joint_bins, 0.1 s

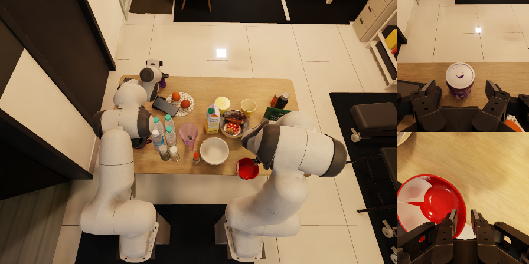R joints -8 9 -8 -160 25 162 -115, 318 -354 89, -7 13 -99, 49 -86 -15, 22. L joints 1 58 -2 -80 15 178 -57, 860 212 149, 65 -2 -76, -4 -100 0, 72. Camera -97 -11 1257, 45 -2 -89, 0 -100 2

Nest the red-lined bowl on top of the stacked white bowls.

127 130 130 129 130 130 126 66 128 128 128 128 128 128 128 215
